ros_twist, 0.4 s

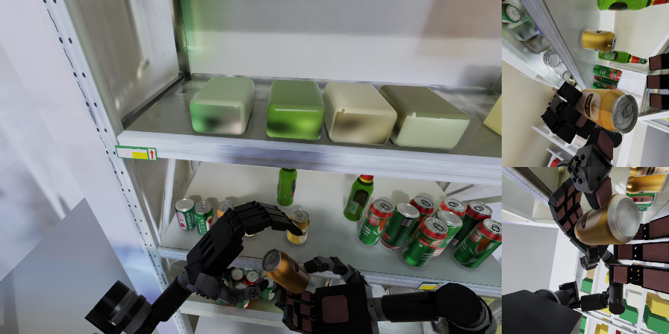R 417 -121 124, 86 52 0, -49 81 -32, 43, tips -30 90 162, -14 154 179, -31 164 145, -35 172 110. L 412 -47 174, -49 -82 29, -86 50 -3, 104, tips -29 -95 161, 25 -205 204, 17 -228 178, 18 -247 147. Base. Camera 105 0 685, 81 -1 -59, 0 -100 1

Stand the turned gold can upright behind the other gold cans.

right_twist: {linear: {x: -0.004, y: 0.012, z: 0.009}, angular: {x: -0.01, y: -0.01, z: 0.01}}
right_gripper: {position: 0.042}
right_thumb: {thumb_x: 0.000, thumb_y: 0.000, thumb_z: 0.000}
right_index: {index_x: 0.000, index_y: 0.000, index_z: 0.000}
right_middle: {middle_x: 0.000, middle_y: 0.000, middle_z: 0.000}
right_ring: {ring_x: 0.000, ring_y: 0.000, ring_z: 0.000}
left_twist: {linear: {x: 0.000, y: 0.000, z: 0.000}, angular: {x: 0.00, y: 0.00, z: 0.00}}
left_gripper: {position: 0.104}
left_thumb: {thumb_x: 0.000, thumb_y: 0.000, thumb_z: 0.000}
left_index: {index_x: 0.000, index_y: 0.000, index_z: 0.000}
left_middle: {middle_x: 0.000, middle_y: 0.000, middle_z: 0.000}
left_ring: {ring_x: 0.000, ring_y: 0.000, ring_z: 0.000}
cmd_vel: {linear: {x: 0.000, y: 0.000}, angular: {z: 0.000}}
